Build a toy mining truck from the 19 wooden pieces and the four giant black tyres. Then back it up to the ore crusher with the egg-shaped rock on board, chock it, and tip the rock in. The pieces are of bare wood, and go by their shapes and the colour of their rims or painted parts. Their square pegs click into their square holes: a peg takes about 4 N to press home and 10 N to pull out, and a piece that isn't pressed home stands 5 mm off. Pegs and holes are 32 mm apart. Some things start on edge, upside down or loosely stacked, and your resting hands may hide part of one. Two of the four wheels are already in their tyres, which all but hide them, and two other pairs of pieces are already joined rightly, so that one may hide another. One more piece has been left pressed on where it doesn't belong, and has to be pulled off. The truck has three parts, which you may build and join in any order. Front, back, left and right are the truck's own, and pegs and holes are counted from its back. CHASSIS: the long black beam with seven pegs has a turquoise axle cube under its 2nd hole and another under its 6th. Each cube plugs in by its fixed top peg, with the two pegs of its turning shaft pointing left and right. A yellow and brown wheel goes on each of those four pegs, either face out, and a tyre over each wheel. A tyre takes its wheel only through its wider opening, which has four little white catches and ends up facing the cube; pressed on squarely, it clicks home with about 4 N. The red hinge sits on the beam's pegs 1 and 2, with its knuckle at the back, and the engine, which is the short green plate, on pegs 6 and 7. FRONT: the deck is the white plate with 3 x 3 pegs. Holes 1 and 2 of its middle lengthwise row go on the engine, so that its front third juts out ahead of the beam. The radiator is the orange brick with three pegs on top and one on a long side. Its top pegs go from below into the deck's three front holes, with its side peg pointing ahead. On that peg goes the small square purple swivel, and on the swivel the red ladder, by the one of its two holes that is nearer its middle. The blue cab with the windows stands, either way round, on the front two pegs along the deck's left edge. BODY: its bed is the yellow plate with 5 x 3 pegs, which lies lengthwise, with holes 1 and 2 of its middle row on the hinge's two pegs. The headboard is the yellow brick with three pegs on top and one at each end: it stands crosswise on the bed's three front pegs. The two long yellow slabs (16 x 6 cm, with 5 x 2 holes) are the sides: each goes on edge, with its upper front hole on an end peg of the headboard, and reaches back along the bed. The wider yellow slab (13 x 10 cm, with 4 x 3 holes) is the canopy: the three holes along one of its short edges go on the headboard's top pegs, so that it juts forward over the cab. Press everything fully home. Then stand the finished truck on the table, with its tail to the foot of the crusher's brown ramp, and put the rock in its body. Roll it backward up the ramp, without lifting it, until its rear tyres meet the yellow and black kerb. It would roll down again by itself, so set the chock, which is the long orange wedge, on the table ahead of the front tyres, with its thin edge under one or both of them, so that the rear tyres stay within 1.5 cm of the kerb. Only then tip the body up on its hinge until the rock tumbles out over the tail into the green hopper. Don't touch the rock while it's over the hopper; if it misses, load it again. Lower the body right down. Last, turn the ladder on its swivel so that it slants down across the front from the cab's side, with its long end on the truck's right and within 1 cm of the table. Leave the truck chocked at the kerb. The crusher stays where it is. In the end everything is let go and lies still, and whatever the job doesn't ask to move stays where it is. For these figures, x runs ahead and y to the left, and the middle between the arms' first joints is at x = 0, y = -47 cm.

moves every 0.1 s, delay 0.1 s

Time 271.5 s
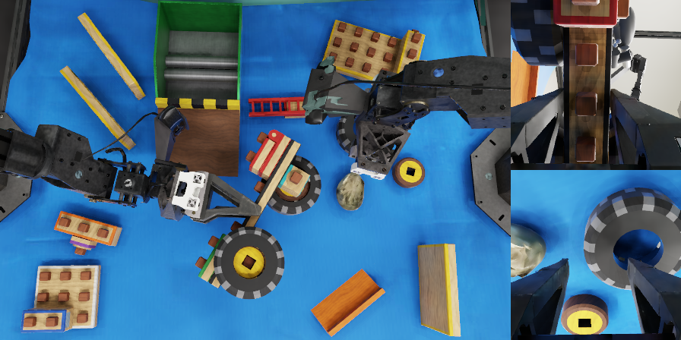C578 R546658296499600500528500596039 L502639266599504483504400500031

R503514501499501498500 L501481499499501494490
R503514502 L501481499499500494490
R503513501 L501482498499501494490
R502512500 L501482499499501494490
R501511500 L501482499499501494490
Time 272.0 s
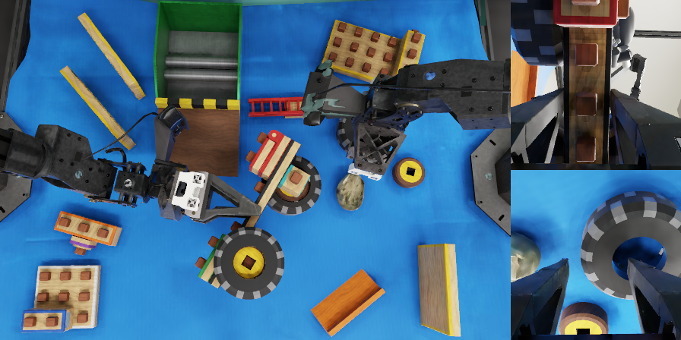C578 R547663296500600500529500596039 L502638265598503483503400499031

R502511500 L501483498499500495490
R502509500 L501482499499500495490
R502507500 L501482500499500495490
R502504500 L501482499499501495490
R501502500 L501482498499501494490
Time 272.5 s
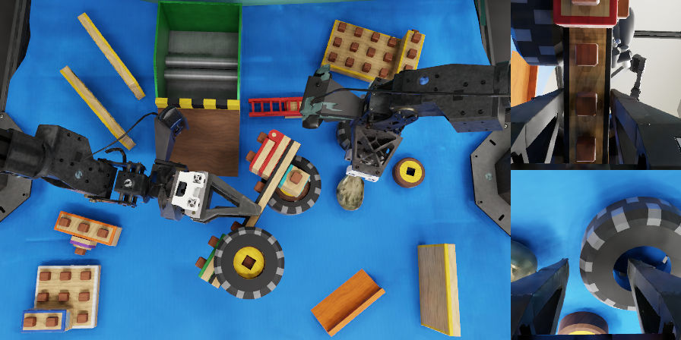C578 R547665296500600500529500596039 L502639266599504483504400499031

R500500500 L501482499499501495490
R501500500500500499474 L501482500499500495490
R501501499500500500474 L501482498499501495490
R499500499500500500485 L501481498499501494490
R500500500501500500488 L501481498499501494490
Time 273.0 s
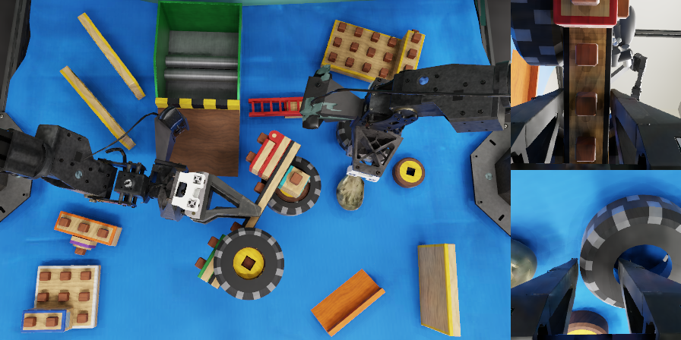C578 R547665296500600499529500596025 L502639265598504483504400499031

R500500501500500500488 L501482499499500494490
R500500500500500500488 L501481499499500494490
L501482499499500495490
L501481500499500494490
L501481499499501494490
L501481498499501494490
L501482498499501495490
L501482498499501494490
L501481498499501494490
L501481498499501494490
L501482500499500495490
L501482498499500494490
L501481498499501494490
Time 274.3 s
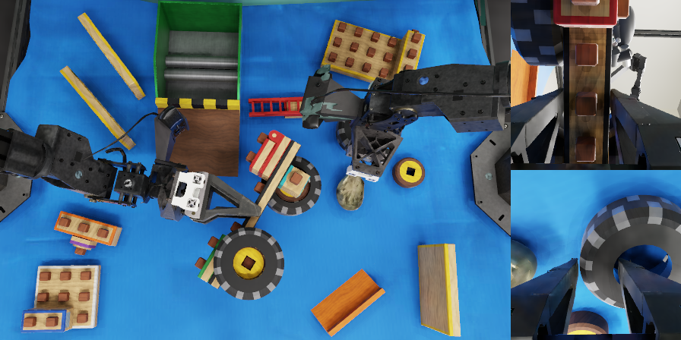C578 R547665296500600499529500596025 L502639265599504483504400499031

L501481498499501494490
L501481499499501494490
L501482499499500495490
L501482499499500495490
L501481498499501495490
L501481499499501494490
L501482499499501494490
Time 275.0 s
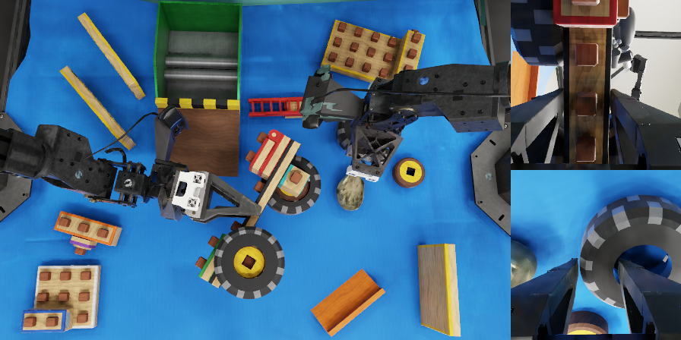C578 R547665296500600499529500596025 L502639265598504483504400499031

L501481498499501494490
R502481499 L501480499499500494490
R504462498 L501481498499501494490
R510447489 L501482499499501494490
R516441481501500503490 L501481499499500494490
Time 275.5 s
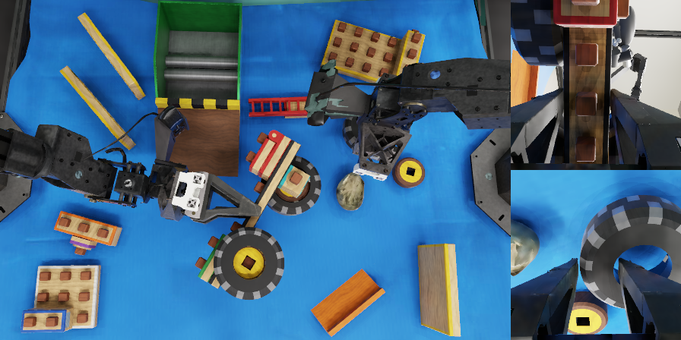C578 R551654294502600499530500595025 L502639265598504483504400499031

R521461473501499504490 L501482498499500494490
R525482470500498504490 L501483499499500495490
R528497470 L501482499499501494490
R525509475 L501482498499501495490
R520515480500499501490 L501482499499501495490
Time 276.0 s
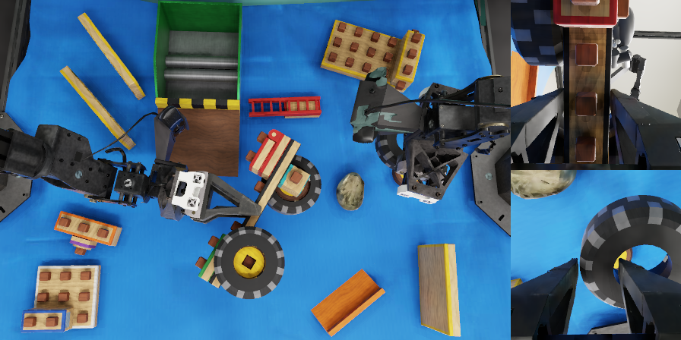C578 R560647283498600499529501596025 L502639265599503483503400499031

R515516484 L501481498499501494490
R513513486 L501482499499501494490
R509511490 L501481498499501494490
R507511494 L501482498499501495490
R503510497 L501482499499500495490
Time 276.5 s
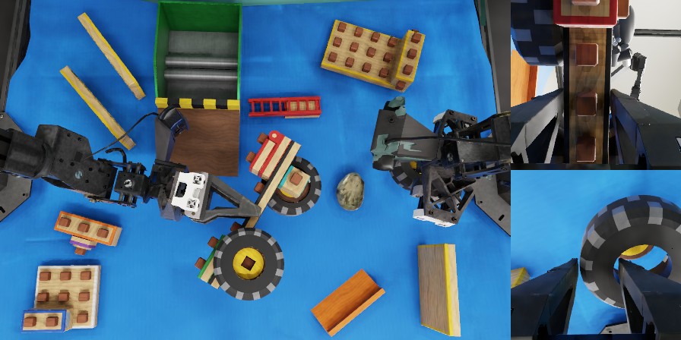C578 R565653278497600499529502596025 L502639265598504483504400499031

R502511499 L501481500498500494490
R501511498 L501481498499501494490
R502510498 L501482499499500494490
R502510499 L501481499499500494490
R502509499 L501482499499501494490
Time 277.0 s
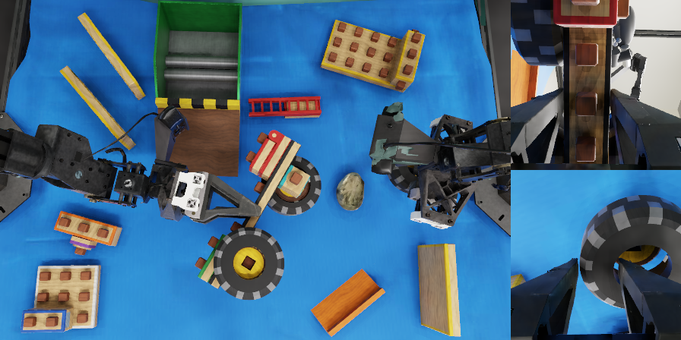C578 R565657278496600499530502595025 L502639266599504483504400499031

R502506499 L501482499499501494490
R503504498 L500482499499501495490
R503503499 L501483499499500495490
R502502498 L501482499499500495490
R501502498 L501483499499501495490
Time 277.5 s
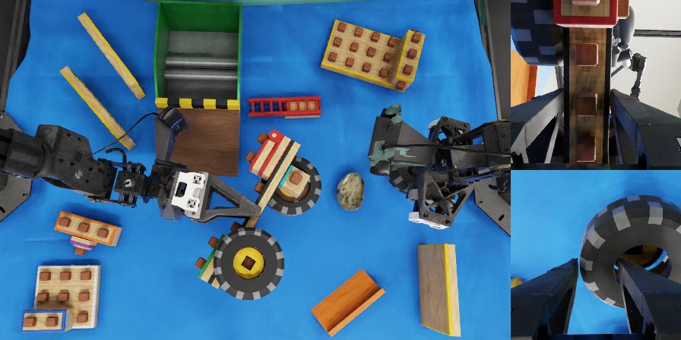C578 R565658278496600499530502595025 L502639266599504483503400499031

R501501498 L501481499499501494490
R501502499 L501482499499501495490
R501502499 L501481499499500494490
R502502499 L501482499498500495490
R501502499 L501481499499500494490
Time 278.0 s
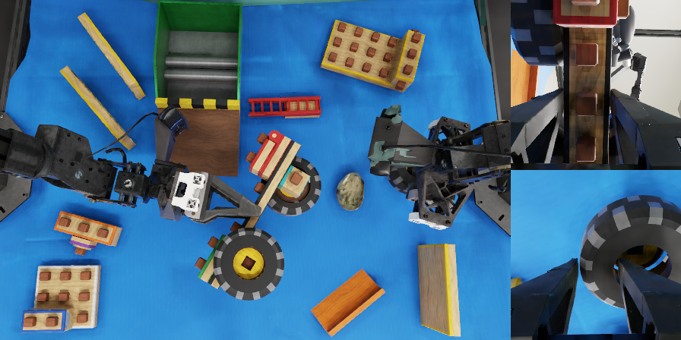C578 R565658278496600499530502595025 L502639265599504483504400499031

L501482499499501494490
R502502499 L501482498499501495490
R502502499 L501481500499500494490
R501502499 L501481498499501494490
L501482499499501495490
R501502499 L501481499499501494490
R502502499 L501482499499500495490
R502502499 L501482499499500494490
R502502499 L501481499499500494490
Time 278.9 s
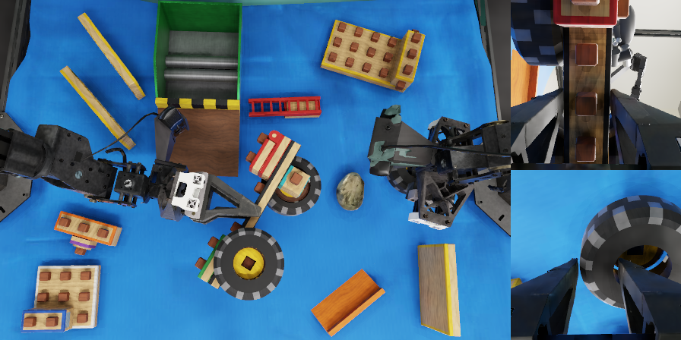C578 R565658278496600499530502595025 L502639265599504483504400499031

R502502499 L501482498499501494490
R503502499 L501482498499501494490
R501501499 L501481498499501494490
R502502500 L501482499499501495490
R502502499 L501482499499501495490
L501483499499500495490
R502502499 L501481499499500494490
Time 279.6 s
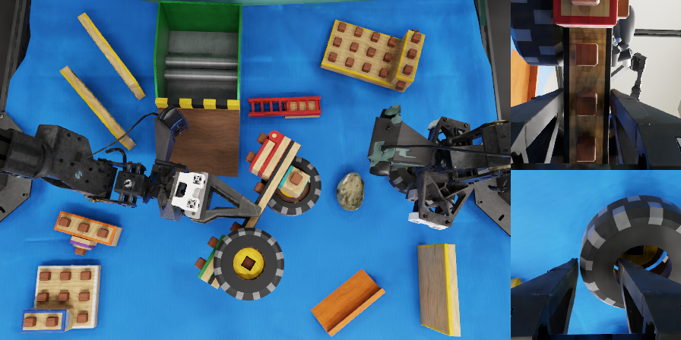C578 R565658278496600499530502595025 L502639265598504483504400499031

R502502499 L501481499498501494490
R501501499 L501481498499501494490
R501501499 L501481499499500494490
R502503499500501499490 L501482498499501495490
R502506500500502497490 L501480499499501494490
R503509499500501495490 L501482500499500494490
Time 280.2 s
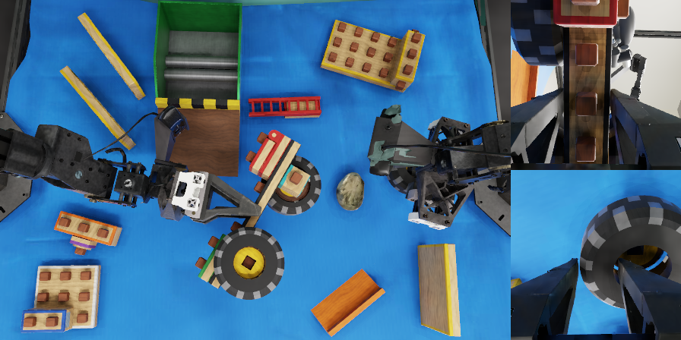C578 R565658278497600499531501595025 L502639265598504483504400499031

R505510500500500494490 L501481499498500494490
R505510500500500494490 L501482498499501495490
R505511500500500494490 L501482499499501494490
R504508501501500496490 L501481499499500494490
R503504500 L501482499499500494490
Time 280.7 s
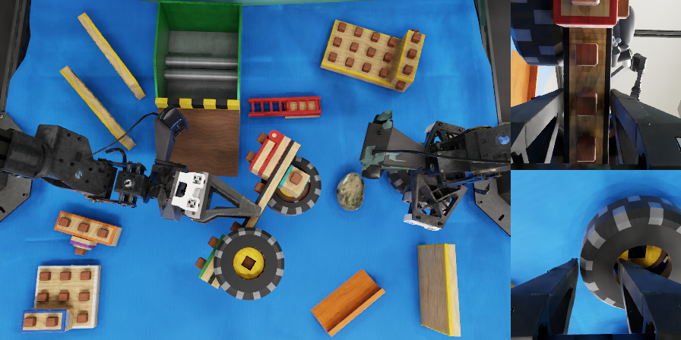C578 R567663278505600499531499595025 L502639265598503483503400499031

R502507500500500500490 L501481498499501494490
R500511500500499502490 L501482498499501495490
R501514499500498502490 L501482499499501495490
R501512499500498502490 L501483499499501495490
R503510499 L501482499499500495490
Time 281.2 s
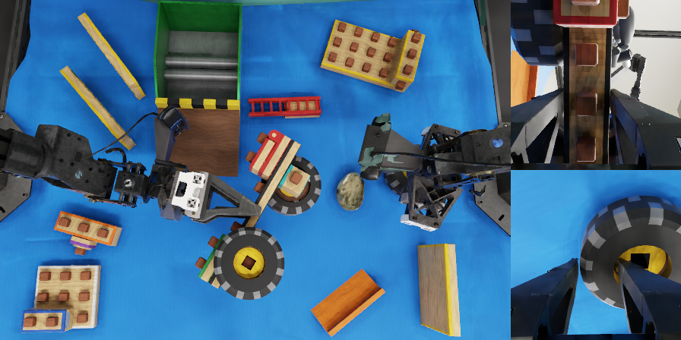C578 R567665278501600499531500595025 L502639265598504483504400499031

R503508499 L501481499499500494490
R504507499 L501481499499501494490
R503507500 L501481499499501494490
R502506499 L501481498499501494490
R502501499 L501482500499500494490
